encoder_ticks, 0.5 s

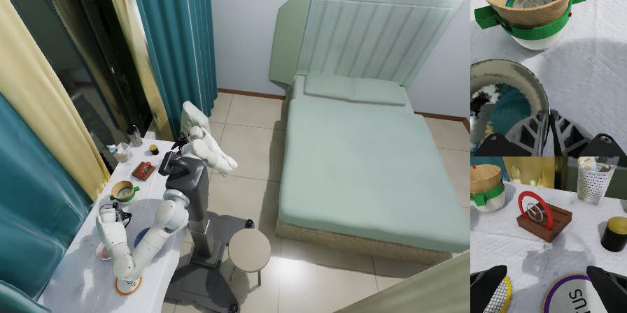R joints -128 -77 149 -121 6 29 73, 250 -400 144, 75 32 -58, 38 -93 -3, 82. L joints 33 -32 -19 -106 -35 46 -39, 415 104 103, 18 -47 -86, -95 -30 -3, 3. Camera -374 658 1519, 10 -62 -78, -99 -16 0
595,1175,3747,669,2119,2381,2883,82,2427,1679,1837,844,1655,2570,1609,3

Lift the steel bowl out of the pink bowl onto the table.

595,1175,3747,669,2119,2381,2883,82,2414,1671,1893,865,1649,2524,1633,0
